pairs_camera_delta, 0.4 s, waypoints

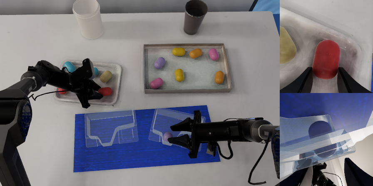R 110 134 802, -87 14 48, -24 73 -64, 40. L -154 -2 920, 64 27 72, 26 81 -53, 31. Camera 855, -1 -42 -91

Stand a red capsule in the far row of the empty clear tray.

R: position x=-3 y=-24 z=-17 rotation rx=+8.5 ry=+0.2 rz=-6.2 grip=-1 | L: position x=+4 y=-7 z=-32 rotation rx=+4.5 ry=-2.9 rz=+6.6 grip=-6
